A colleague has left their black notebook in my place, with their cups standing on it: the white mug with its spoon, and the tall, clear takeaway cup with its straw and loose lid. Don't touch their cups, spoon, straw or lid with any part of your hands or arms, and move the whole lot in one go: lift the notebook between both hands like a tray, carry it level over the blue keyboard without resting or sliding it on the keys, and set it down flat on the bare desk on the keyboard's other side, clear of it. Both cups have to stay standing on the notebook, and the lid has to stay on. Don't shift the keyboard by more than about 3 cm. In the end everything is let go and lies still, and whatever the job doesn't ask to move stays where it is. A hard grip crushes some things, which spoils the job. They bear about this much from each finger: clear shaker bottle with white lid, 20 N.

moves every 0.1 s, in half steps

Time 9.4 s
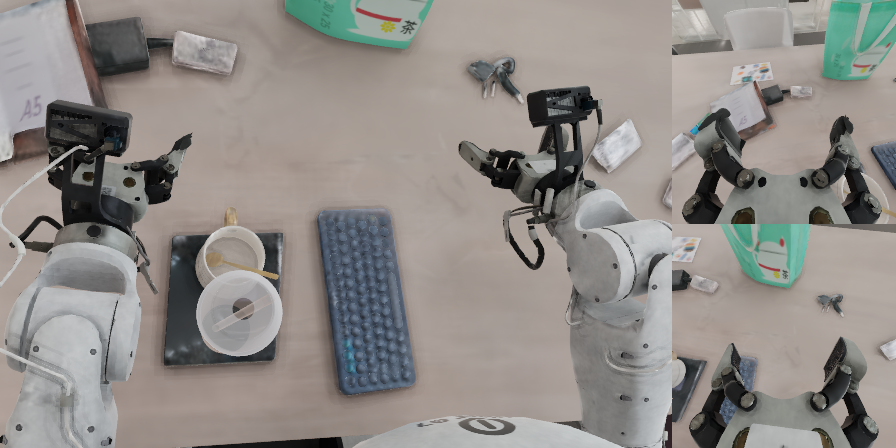C568 R603671334478558579597502525121e632666215 L487668326506529596600499494120e481658186

R500500500494500499460 L500500500494500499460
R498500500490500497460 L502500500488500501460
R488498501480500494460 L502492502478500502460
R478500498473498492460 L502490500468500501460
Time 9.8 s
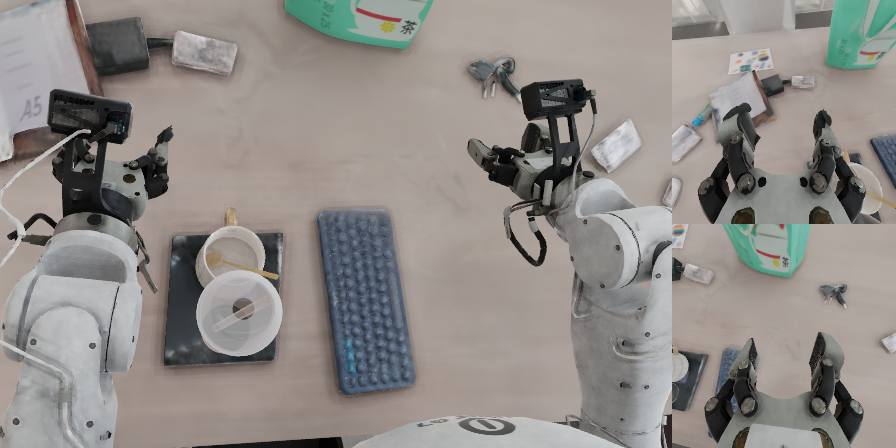C568 R602672333480567571597503525071e633665221 L487670325505542590600500494071e480659190

R472492502472498494460 L504484502466502501460
R470494501472498494460e536476592 L504484504468502501460
R466496497472500496468e643420611 L504484500468502499473
R475498492472500494481 L506484497466502497487
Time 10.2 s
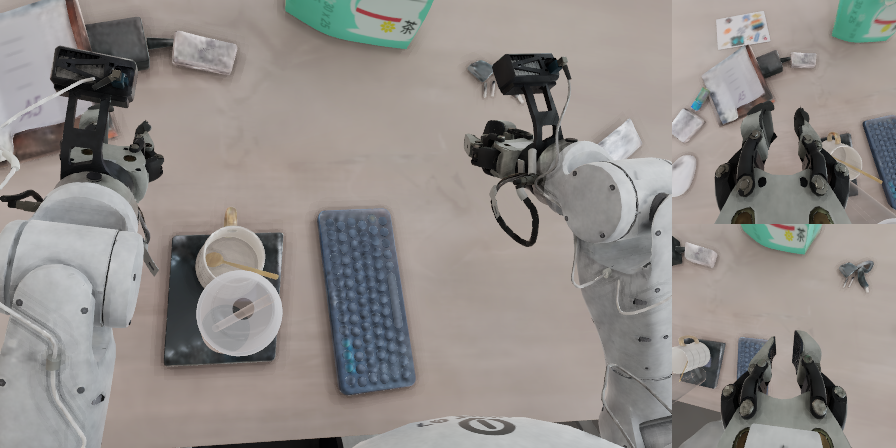C568 R594672331480581555597508523020e644657240 L487669323506565576600498494025e476660203

R489504485475498490493 L507486495466504497500
R477504482476500496500 L507490493466504495500
R476508478478502500500 L505496488464504495500e367440571
R474510476480502502500 L503498486466504495500e303392567
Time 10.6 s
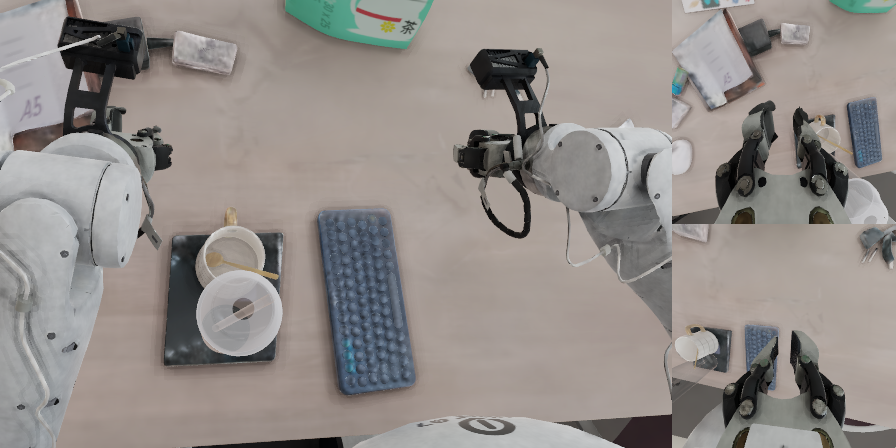C568 R589673326481590540597511521017e657642253 L490668320513581557599489493023e464654218

R470516471480502504500 L484510478464506503500
R471518469481502506500 L490514479464508501500
R469520465483504509500 L498516478462508497500e427404554
R465522463485504511500 L496516478464506497500e443412549
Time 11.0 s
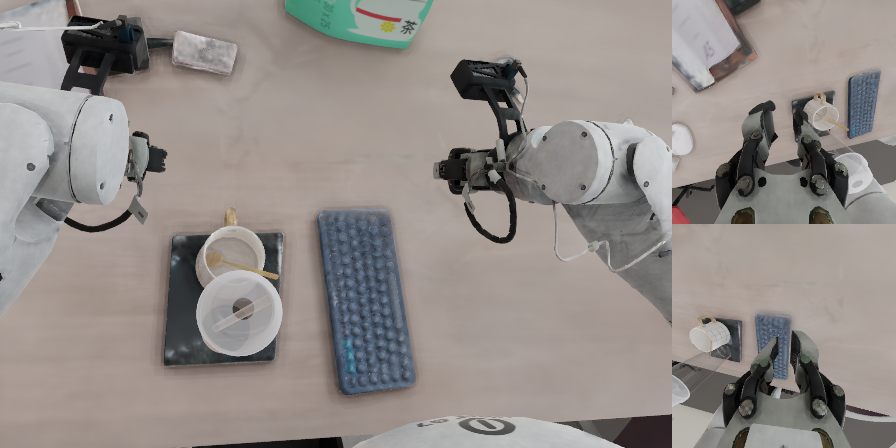C568 R583677320477593529597519516017e657640256 L490672315518593532598485490023e441634229

R464526457489504513500e507500493 L494520477466506495500
R462526454491504515500e511502485 L496522476464508493500
R466528453495506514500 L499526470464510493500e483442539
R462530450497508516500 L496528472466510493500
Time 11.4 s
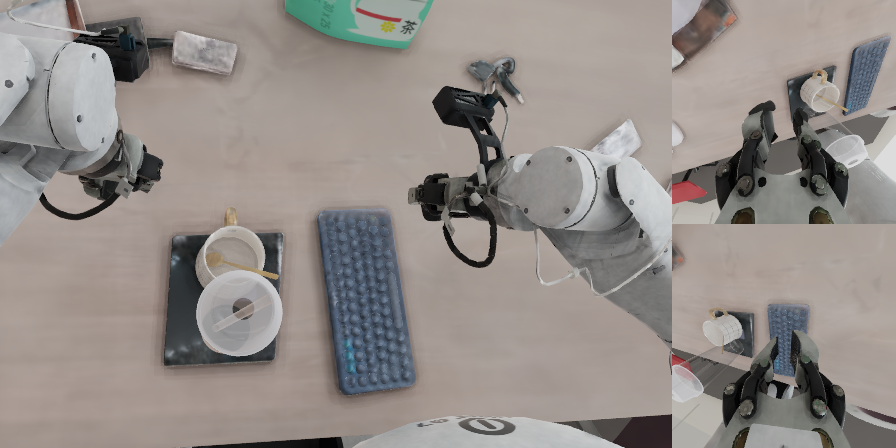C568 R576682312468591525595530511017e658642252 L491676308525597506596476489023e437622236

R457532444498508520500 L497532470466512493500
R457534442502510522500 L501536466465512491500e501460536
R473524460501506514500 L498522480478506494500
R474524458499506512500 L494524481482506496500
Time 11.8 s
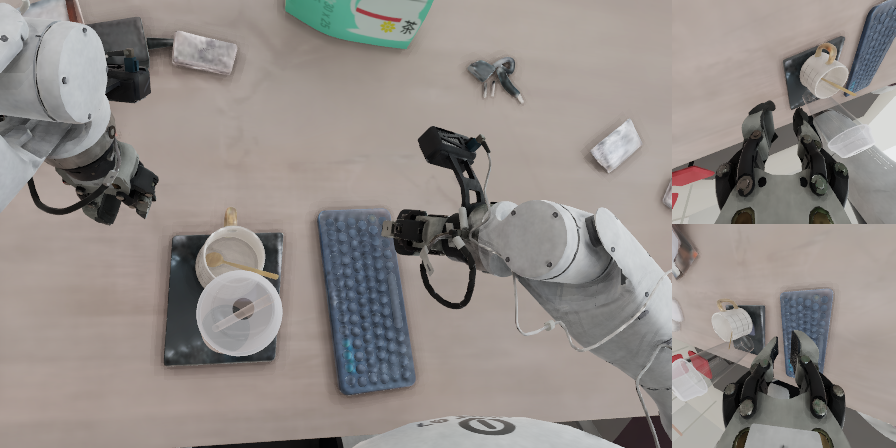C568 R569687303459587529591541506017e656650240 L491682302530594486594469487023e436617242

R465524459505512516500 L503530470479510490500
R466528451503510516500 L504530472479508492500
R468530449503510516500e469540401 L502532472483508490500
R464530449506512519500e460538380 L505536468485510489500
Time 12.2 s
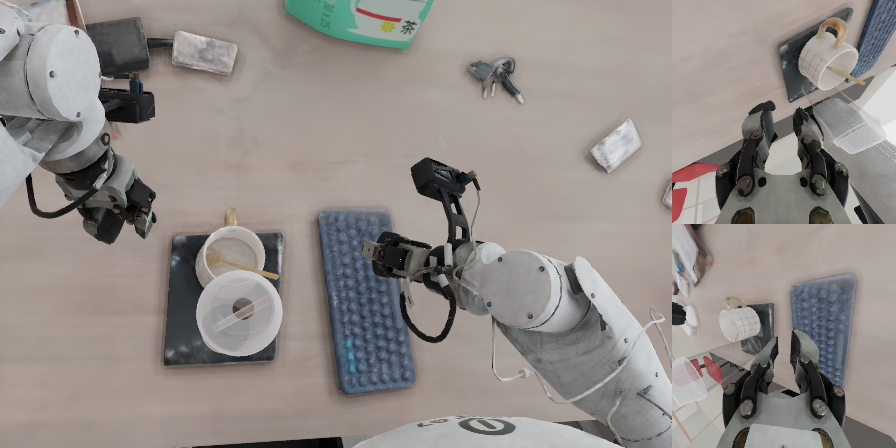C568 R563692296452580536586550502017e652657225 L492688297535590472591460485023e438616244

R461534440504514520500 L503542464485508489500
R469532447504514518500 L505538466489506489500e500496504
R474526456505512514500 L504532472493502489500e496488500
R479522462503510512500 L498526478497502492500
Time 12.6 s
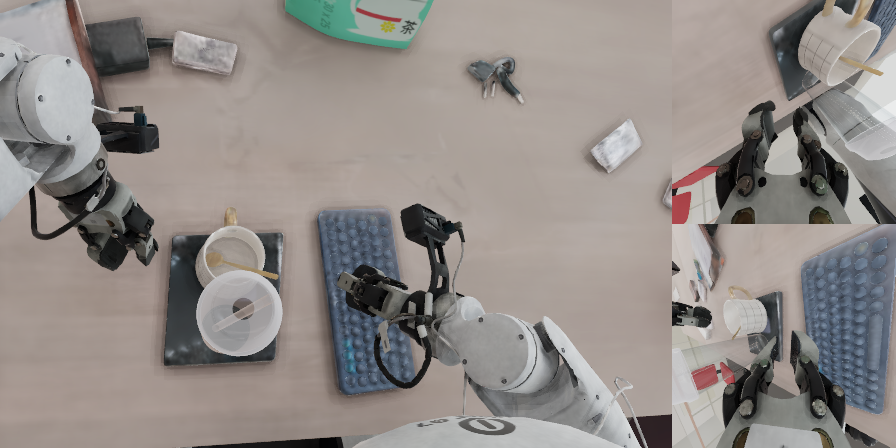C568 R556698287447572545580560497017e646659205 L493695290540585465587452484023e438616245

R481518470503508510500e470498431 L499520484499502494500
R486516475501506506500e469498441 L501518484499500494500
R492514481499506506500 L503514488e496486504
R493510487502506504500 L501512490498500496500e497482508
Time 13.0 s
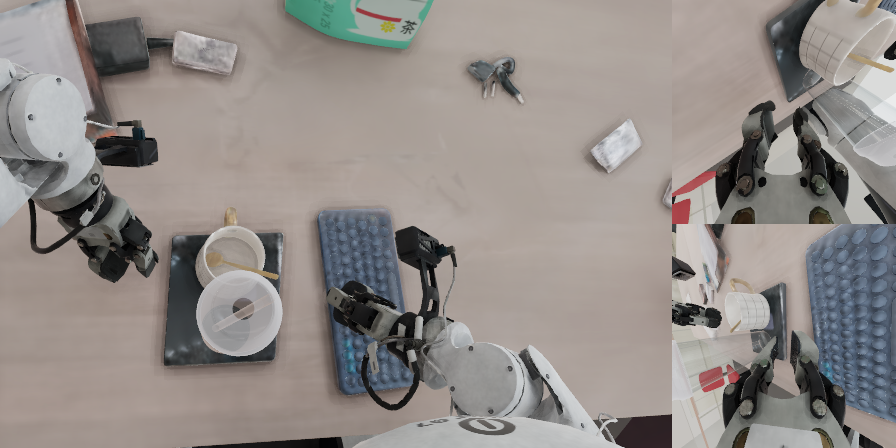C568 R554700283445568548576564495017e642659195 L493698288543583464585449484023e437615244

R493510487502504504500 L497508494
R491510485502502504500 L499508494498500498500
R491510485502504504500 L501508492
R491508487 L503510492498500496500
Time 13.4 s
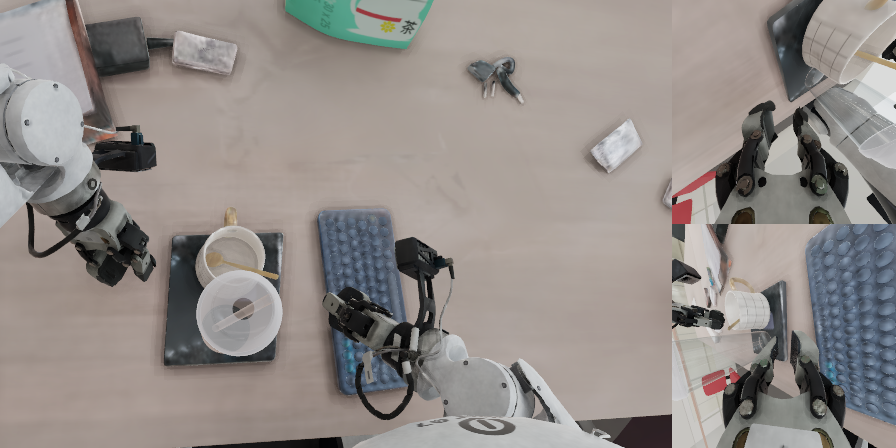C568 R553701281445566551575566494017e641658191 L493700287544582463584448484023e437614244

R493506489 L503508494e499486508
R496504496 L500504496e499484508
hold
hold
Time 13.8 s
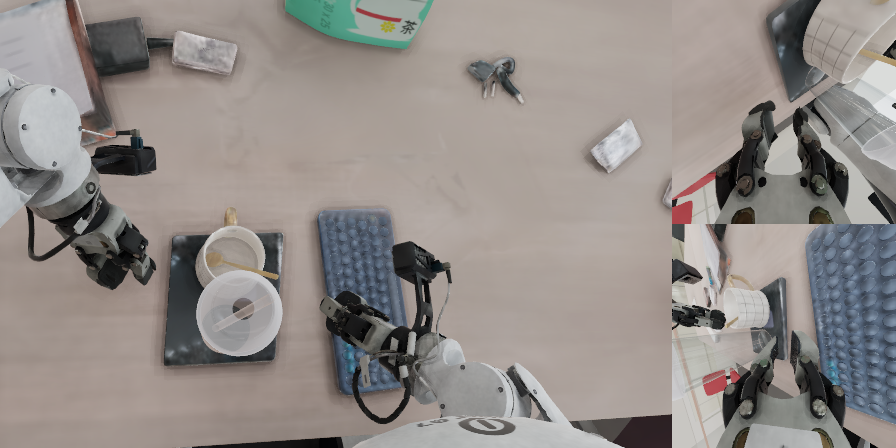C568 R552702280445566551574567494017e640658191 L493700286544582463583447484023e437613245

hold
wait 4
R483520515 L515524489
R467540529 L526548478
R467538531 L527552472
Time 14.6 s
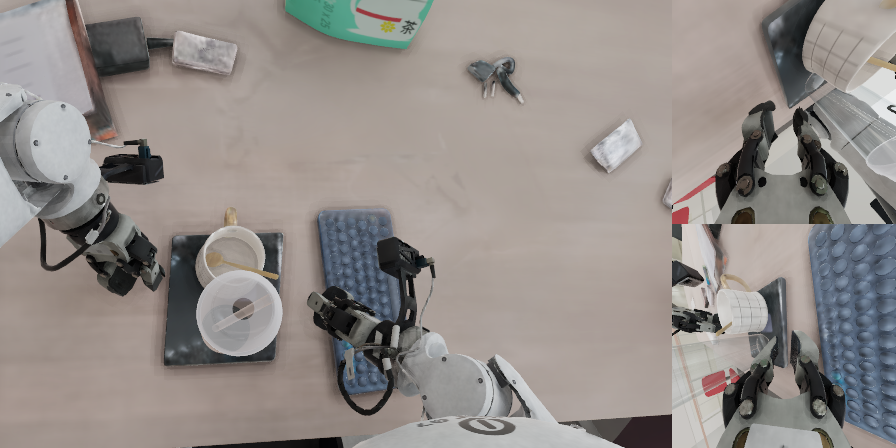C568 R548707283445566551574567494017e636660193 L496705284546581464583446484023e438615245

R473530530 L520546476
R476526526 L518540481
R478524524 L516538481
R482520519 L511532485
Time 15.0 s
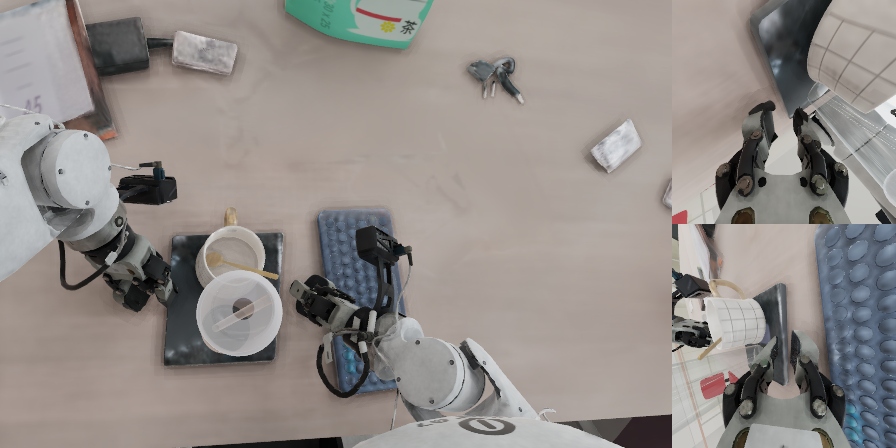C568 R543712288445566551574567494017e631663197 L500712281546581463583446484023e440618246

R489514513 L507522491
R491510511 L505518492
R491508511 L505518492e505498508
R491508511 L503518490e505498508
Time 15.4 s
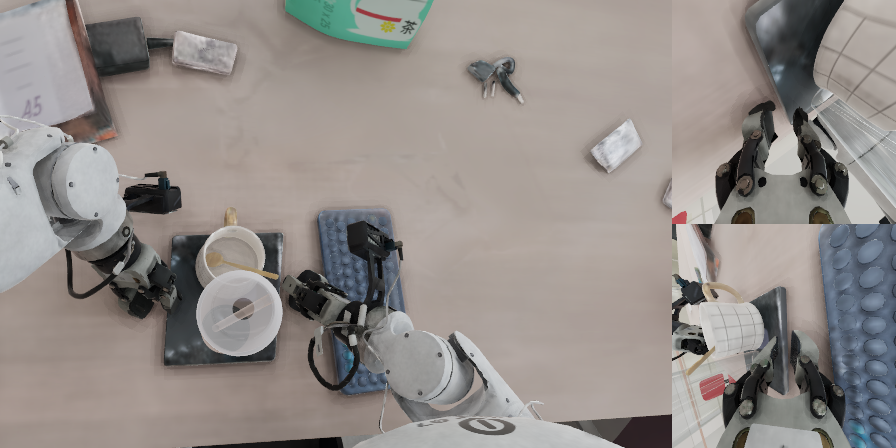C568 R541715290445566551574567494017e629664199 L502716279545581463583447484023e441619246

R491508509 L505512494
R495508506 L504512498
R500508504 L502514500
R502508502 L500514498
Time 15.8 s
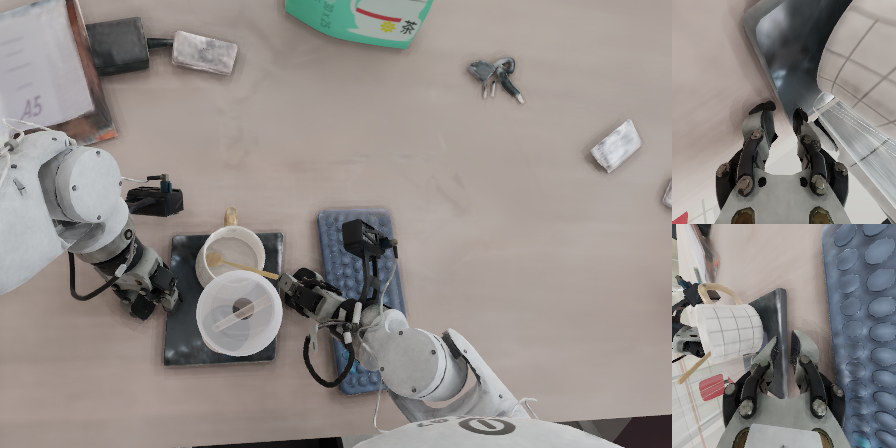C568 R540716290445566551574567495016e628664200 L502717279545581463583446484022e441619247

R502506500 L500510498
R502506500 L500510496
R502504500 L498506496
R504504500 L500506496
R504506500 L500506496
R504504500 L498506496
R502504498 L498506496
R502504498 L500506496
R504504498 L500506496
R502504500 L498506496
R502504498 L498506496
R498502500 L504498496
R496502500 L510492497
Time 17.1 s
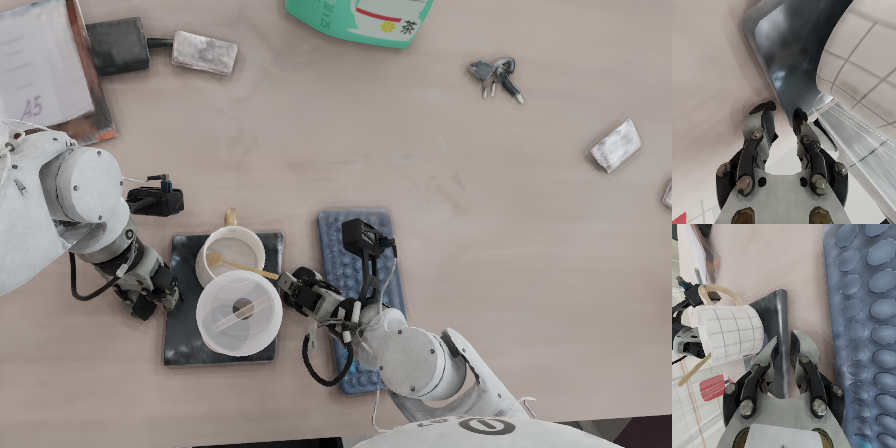C568 R540716291445566551574567494015e627664200 L503717279545581463583447484022e441619247

R490500497500500502500 L514492497
R484498495 L514494499
R485496493 L514496499500500498500
R485494493500498502500 L516494501500502496500
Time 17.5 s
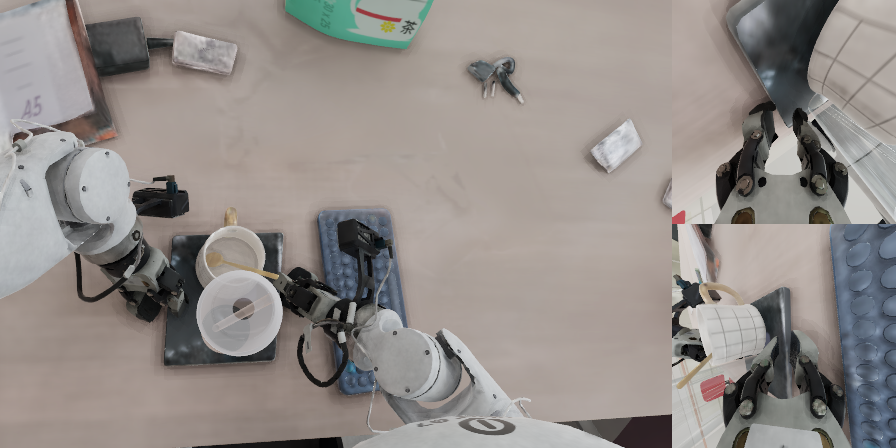C568 R539716291445565552574567494015e626665200 L504716278545581463583447485022e441619247

R484490495 L518492502501502494495
R482486494500496504500 L520492502501502494495
R482482496499496506500 L518488502501502494492
R482476494501496506500 L518484502501502494493
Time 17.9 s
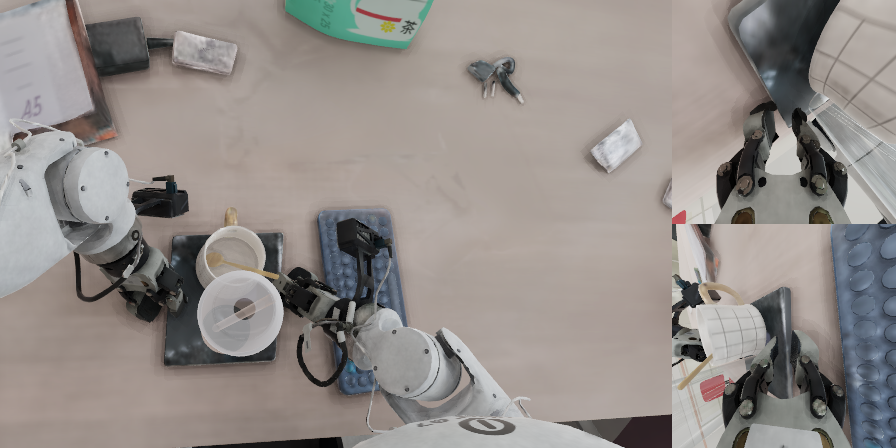C568 R539716290445566551574567494017e626665201 L504716278545581463583447484019e441619247

R484472495 L518476502501502494494
R482466496 L518470502
R482470498 L518476502
R482476498502496504500 L518486502
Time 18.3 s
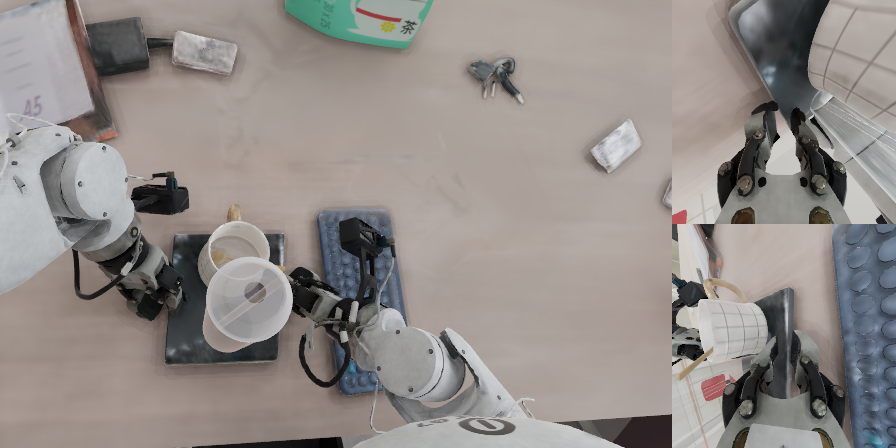C568 R539714290445566551574567493018e627665200 L504713279545581463583446484016e440618247

R482480496 L518492500
R482480498503498506500 L518492502
R482482498503498506500 L518492502
R482482498501496506500 L518492502
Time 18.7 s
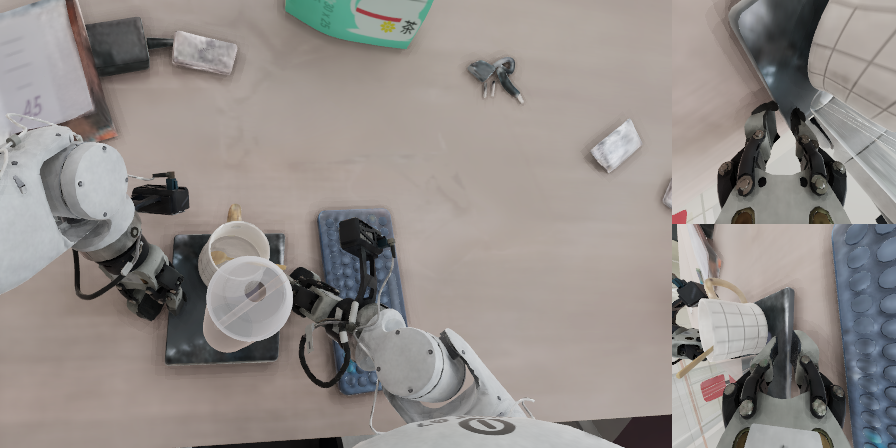C568 R539714290445566551574567493018e627664200 L504713279545581463583446484016e440618247

R482482498501496506500 L516492501
R482482498501498506500 L518492500
R482482498501498506500 L518492500
R482482498501498506500 L518492500
R480480496501496506500 L520492500504502496500
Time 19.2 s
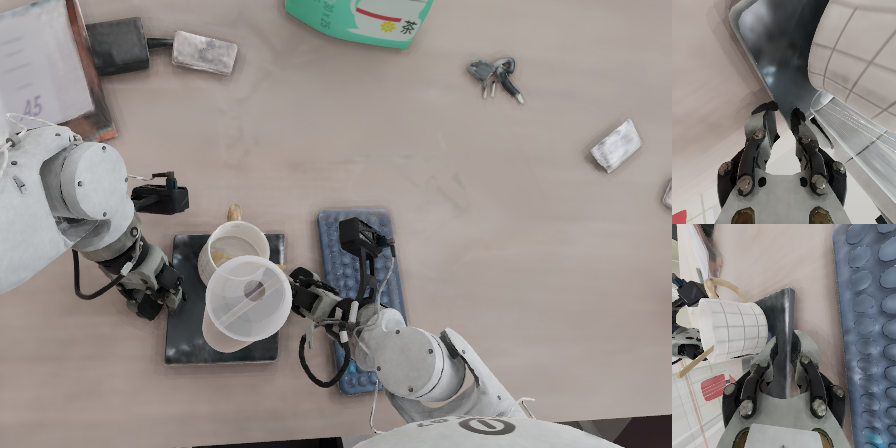C568 R539714290445566551574567493018e627665200 L504713279545581463583447484016e440618246

R478478496501496506500 L522490500507502495500
R476476496501496506500 L522492500508502495495
R474474496503496506500 L522494500510502495505
R474474496503496508500 L520496498510504495504
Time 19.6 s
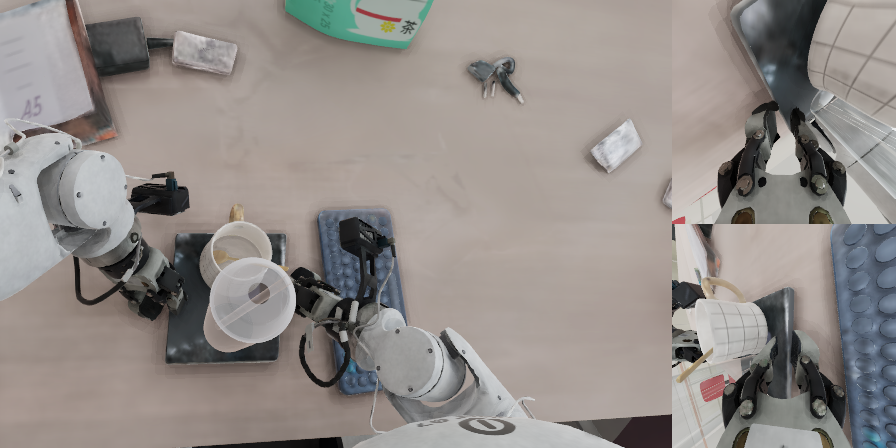C568 R539714290446567551575566493018e627665200 L504713279546583468583447482015e439617245

R474474496501496508500 L520496498510504495500
R474474496501496508500 L520494498507504495500
R474474498503496508500 L520494498503502494500
R474474498503496508500 L520494498
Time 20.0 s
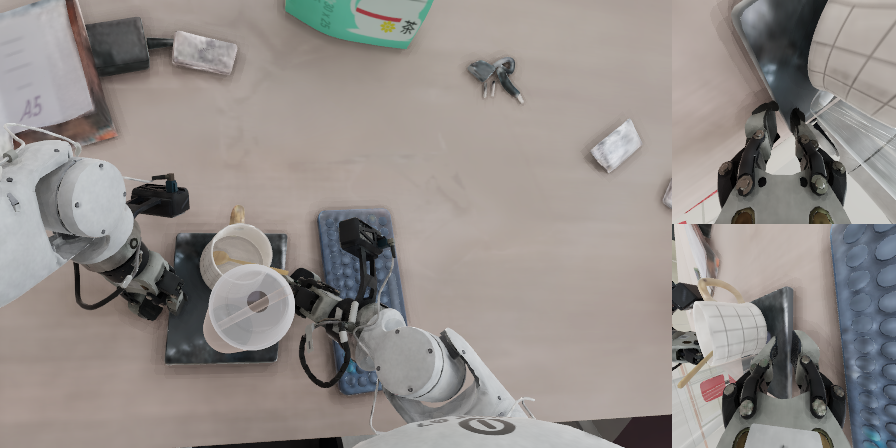C568 R539714290446567551575566493018e627665200 L504714279546584470583448480015e438616244

R474474498503496508500 L520494498502504496500
R474474496503496508500 L518492498500504496500
R474474496503496508500 L520492498501504494500
R474474498503496508500 L520492498501504494500
R474474498503496508500 L520492500
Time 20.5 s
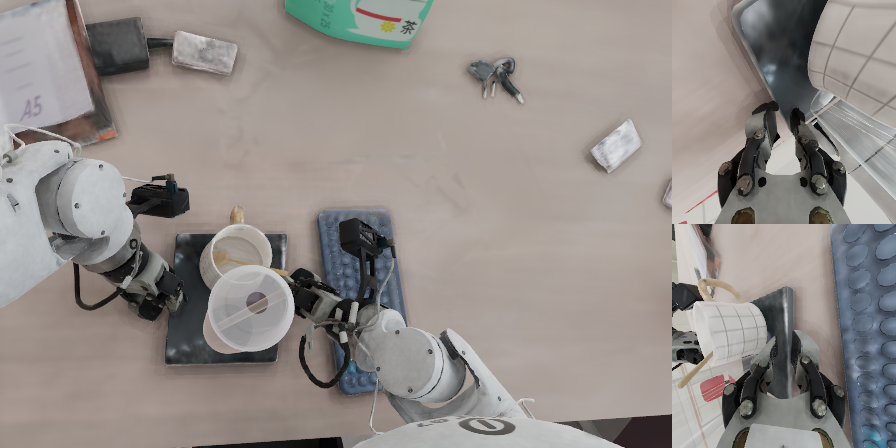C568 R539714290446567551575566493018e627664200 L504714279546584470583448480015e437616243

R474474498503496508500 L520492500
R474466498503496506500 L520488500503502494500
R474456498506496505500 L520482498505502490500
R472448498508494503500 L518476500507502489500
R472446496508494501500 L520474498505504488500
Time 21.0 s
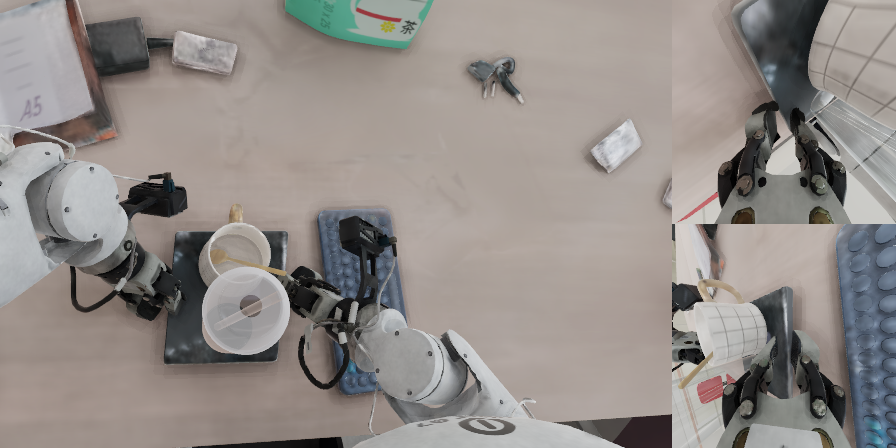C568 R539710290447567552576564494018e627665201 L504712279548583472582446479015e436615242

R474448496508496503500 L520474498505504490500
R476452496508496505500 L522474498505502490500
R478464496505494507500 L522480498503502492500
R478474496503494506500 L522486498501504492500
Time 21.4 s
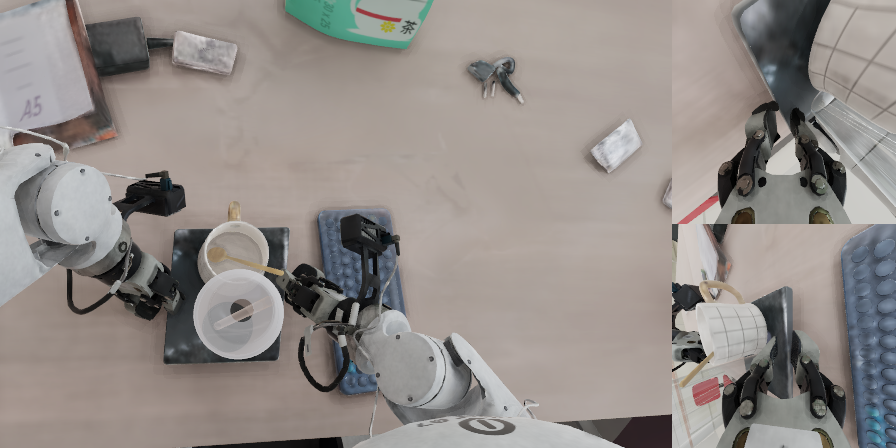C568 R538707290448567554577563496018e627665201 L504710279549583474581445477015e435614240

R478478496501496506500 L522488498501504494500
R478478496501496506500 L522488500501502494500
R478478496501496506500 L522488500501502494500
R476478496503496506500 L522490500501502494500
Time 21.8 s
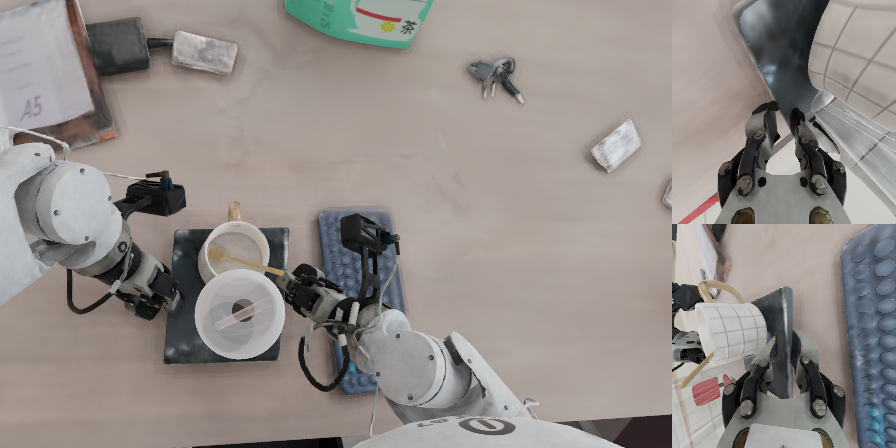C568 R539707290449567553578563496018e627665201 L504709279549583474580445477015e435614240

R476476496503496506500 L522490500501502494500
R476478496501496508500 L522490500501502494500
R476478494501496508500 L522490498501502494500
R476478494501496508500 L522490498501502494500
R480476494501494508500 L530488499501502494500
R486476495501494508500 L536488499501502494500
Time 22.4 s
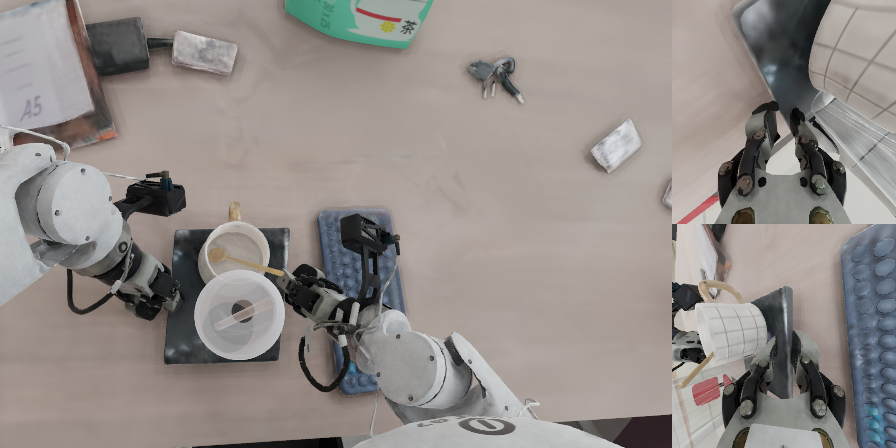C568 R539706290448567553578563496018e628664201 L504709279549583474581445478015e435614241

R500476498503494508500 L552486499501502492500
R510476499503494508500 L566486500501502492500
R528476498501494508500 L584482499501502494500
R538476497501492510500 L597480498501502494500
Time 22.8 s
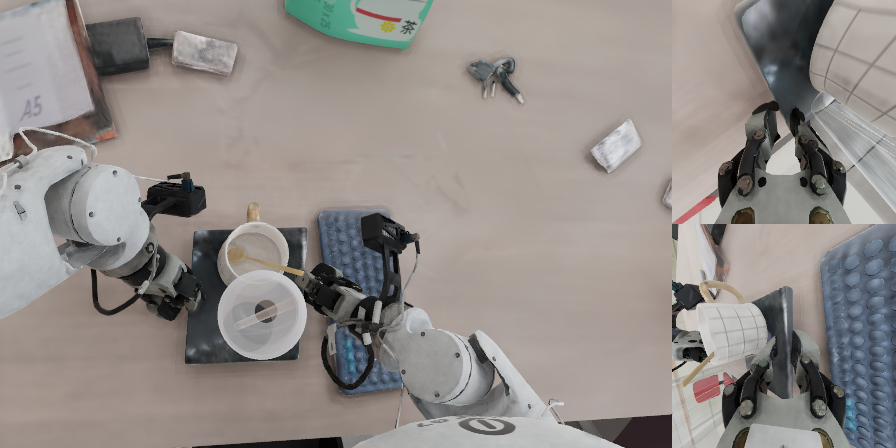C568 R547706291447567552577564497019e633663200 L512709279548584474582446479014e437616243

R544476498503492510500 L604478499501502492500
R546478498501492508500e536482477 L607480497501502490500
R524478496501492508500e520488484 L587480496503502490500
R526478496501494508500 L587480496503502490500e527528514
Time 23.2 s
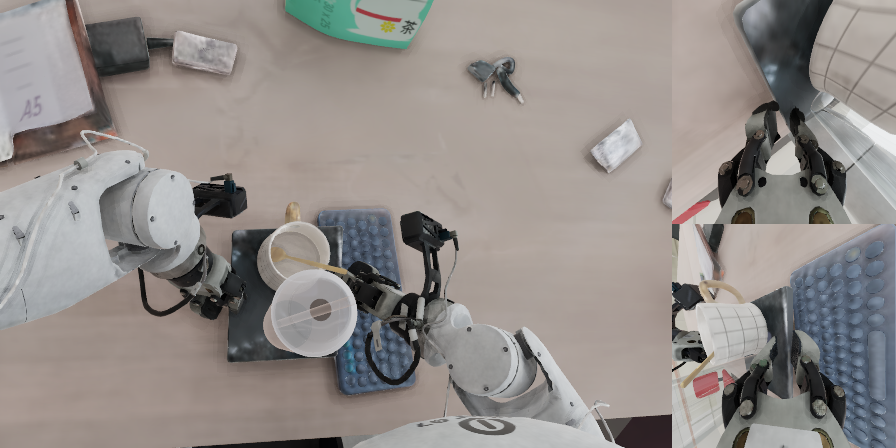C568 R559706292446566552577564498019e641660197 L524709280549584476582447481014e442619247

R537478495501492508500 L597482494501502492500e536534519
R524478496503492508500 L583482495501504492500
R524478496503492508500 L583482495501504490500
R533476495501492508500 L593484498503502492500
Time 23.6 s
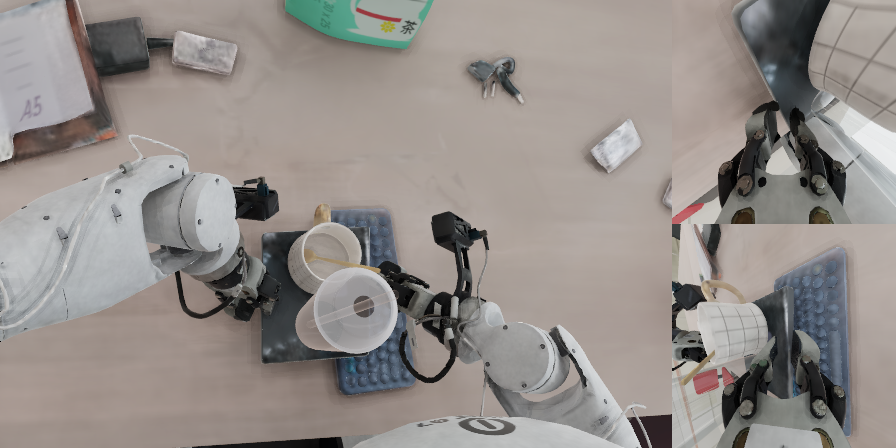C568 R570706292445566551576564499019e648656195 L536709280549584476583447482014e447623250

R522478496501494506500 L581482497503502492500
R522478496503492508500 L581482497501502492500
R533476495503490510500 L591484496501502492500
R524480496501492506500 L583480495501502490500
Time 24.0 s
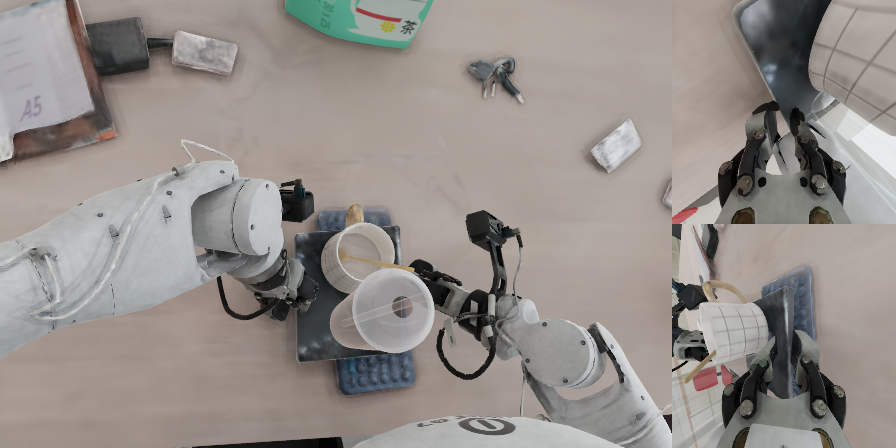C568 R581705293444566550576564501019e654652193 L547709280549584477583447482014e454627255

R522484496501492506500 L581480495501502490500
R533482495501492508500 L593482496501500492500
R525484494501494506500 L583480497501502490500e543528510
R525486494501492506500 L581478495501502490500e545528508
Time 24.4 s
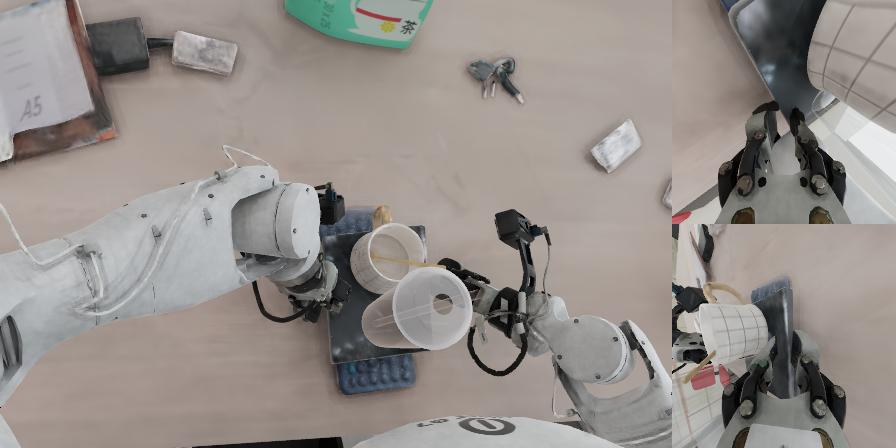C568 R591705294444566550577564502019e658648193 L557709280550584477583446484014e461631257

R533484495501490508500 L591480498503500492500
R524486496501492506500e505490490 L580480499503502492500
R524486496501492506500e503492490 L580480499503502492500
R533486495501492508500 L590482500503500492500
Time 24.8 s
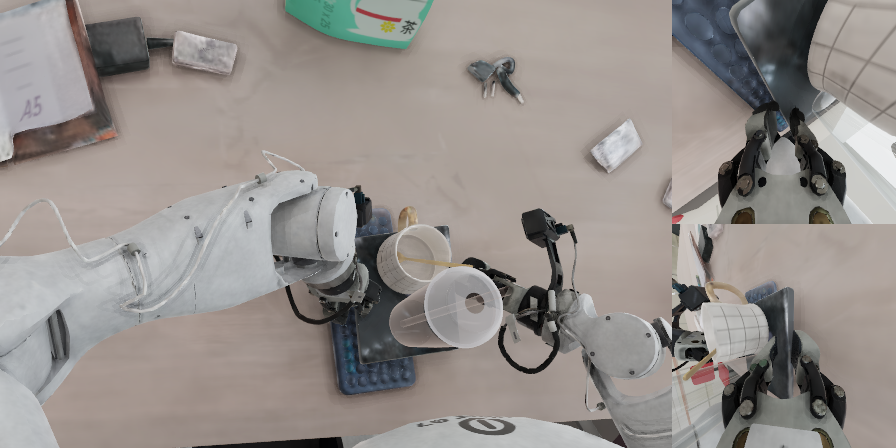C568 R602705295442566549576565504019e661645192 L569709280550584478584447486014e469634259

R522486496501494506500 L580478499503502490500
R522488496501492506500 L578478499503502490500
R533486495501490508500 L588478500503500492500
R524488496501494506500 L580476499503502492500
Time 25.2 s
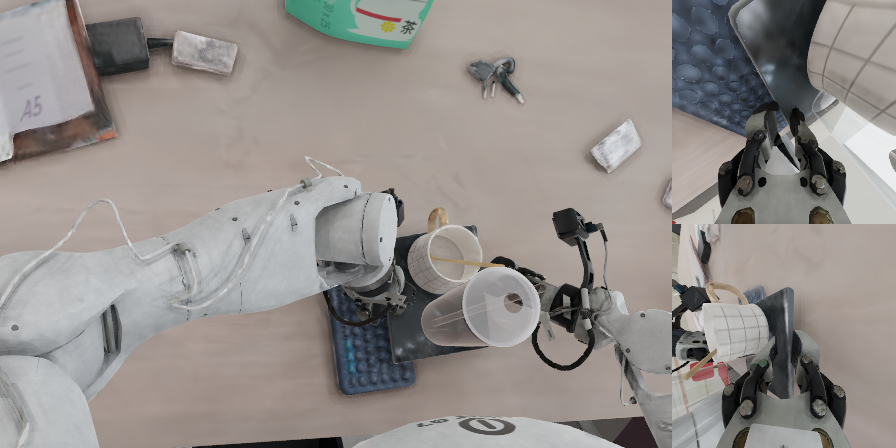C568 R613705296442565548576565505019e664642192 L580709280550584479583447487014e478636261

R524490496501494506500 L580478499503502492500e556516501
R532488497501490506500 L590480500501500492500e566518498
R524488496500492504500 L581476495501500490500
R522488498501492506507 L577476495503500490500
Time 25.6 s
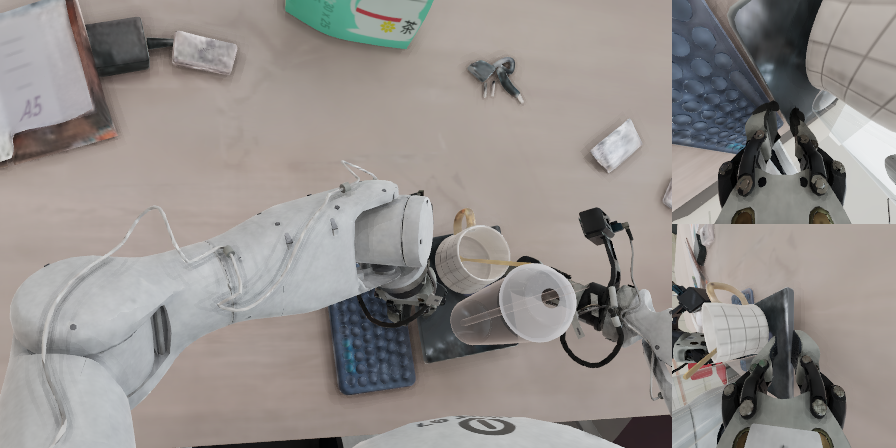C568 R624705297441566547576564506019e667640193 L591709280551584479583446488014e488638261

R528488498501492506500 L584478499503500492500
R530492499502492504500 L584478499503502492500
R520490498501492506500 L574476499503502492500
R504494496501494506500e498506504 L556482499503502492500
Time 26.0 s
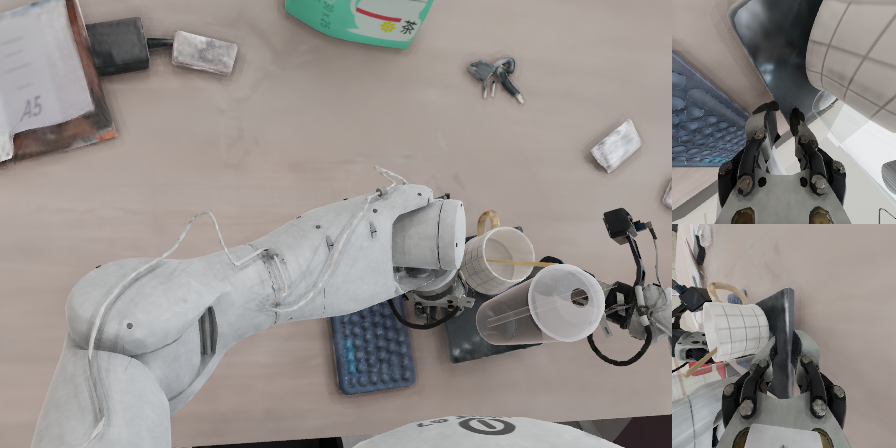C568 R633705297440566546576565506019e669638194 L601709280551583480584446490014e497639262

R492500497501494506500e494510501 L546486500505502492500
R480508496503494506500 L534496499505502492500
R474516494501494506500 L530504497503502492500
R471522491501494506500 L527510494503504492500
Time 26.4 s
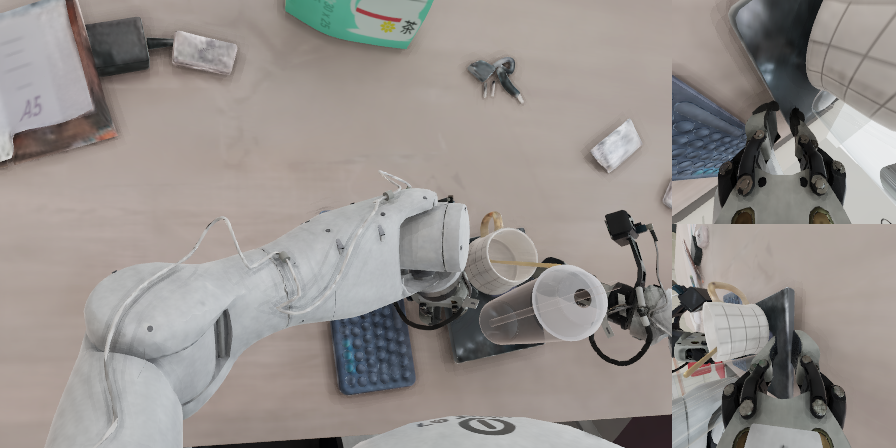C568 R635709298440566546576565507019e668640195 L603712281552583480583446490014e500639261

R470522493501494506500 L526510496503504492500
R470520493501494506500 L527506494503502492500
R470516495501494506500 L527502494503502492500
R476512496499494506500 L522498496500504496509
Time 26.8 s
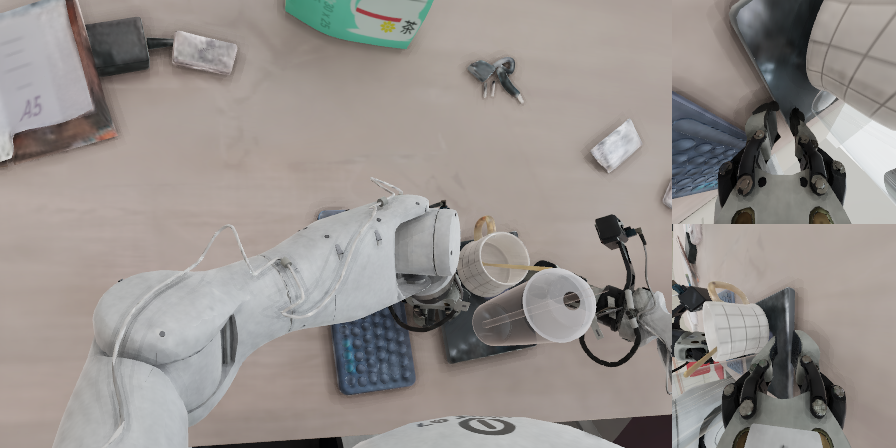C568 R635714297440565546576565507019e667642196 L603717281552583480583446490014e502640260

R482508498497496506500 L518494498498504500500
R480502498497496506500 L518490498
R484500499499496506500 L514492497500500498514
R488502501498496504500 L510494499498500500500
